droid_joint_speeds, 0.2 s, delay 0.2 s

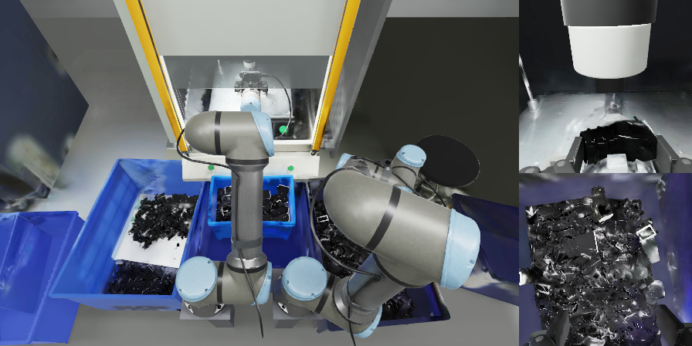R joints -119 -96 -128 -48 90 -29, 303 -470 447, -1 0 -100, 0 -100 0, 87. L joints -91 -137 -90 26 92 0, 861 7 577, 95 0 -32, 0 -100 -1, 72. Camera -197 -25 1441, 55 0 -84, 0 -100 0

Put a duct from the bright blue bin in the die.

[0.00, 0.00, 0.00, 0.00, 0.00, 0.00, 0.00, 0.00, 0.00, 0.00, 0.00, 0.00, 0.00, 0.00]
